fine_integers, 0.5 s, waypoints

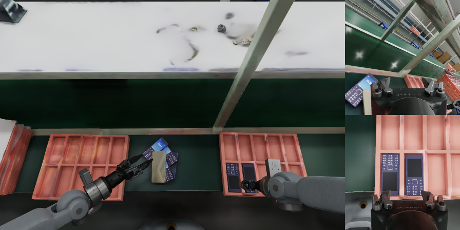R 299 -336 109, 19 -1 -98, -4 -100 0, 70. L 389 102 218, 63 -73 -27, -43 -61 67, 76. Camera 155 3 1024, 47 -1 -88, -1 -100 1
29870,-33567,10939,31205,-625,2948,7047,38868,10225,21765,19800,-985,10311,7551

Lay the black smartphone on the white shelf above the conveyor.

29866,-33569,10938,31201,-625,2958,7064,39316,9210,13979,21814,987,10328,7626
